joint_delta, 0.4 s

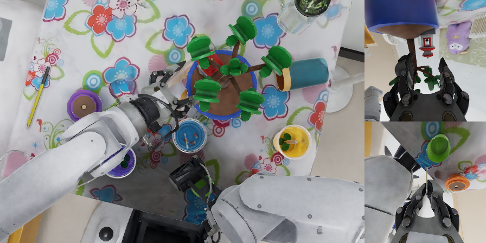R joints -4 -61 -23 -122 9 42 61, 155 -51 108, -25 6 -97, 74 -63 -23, 2. L joints 84 -58 -52 -103 -111 0 9, 422 67 121, 73 -58 -35, 64 77 6, 59. Camera 281 65 849, 6 0 -100, 24 -97 2

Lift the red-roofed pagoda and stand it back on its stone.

R500500500500500500500498 L495484491493470490543501
